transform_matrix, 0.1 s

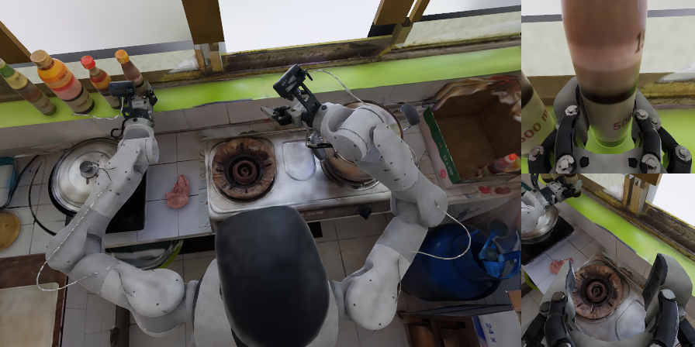R 472 -29 522, 61 71 -34, 76 -65 0, 77. L 650 387 364, 99 10 2, 10 -99 0, 41. Camera -8 -5 1207, 38 1 -93, -1 -100 -2
right matrix: 0.223 0.759 0.612 0.472 0.257 -0.651 0.714 -0.029 0.940 -0.002 -0.340 0.522; gripper: 0.077
left matrix: -0.015 0.105 0.994 0.650 0.000 -0.994 0.105 0.387 1.000 0.001 0.015 0.364; gripper: 0.041

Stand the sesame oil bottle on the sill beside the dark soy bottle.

right matrix: 0.222 0.759 0.612 0.472 0.256 -0.651 0.714 -0.029 0.941 -0.002 -0.339 0.522
left matrix: -0.013 0.102 0.995 0.650 0.000 -0.995 0.102 0.386 1.000 0.002 0.013 0.359; gripper: 0.000
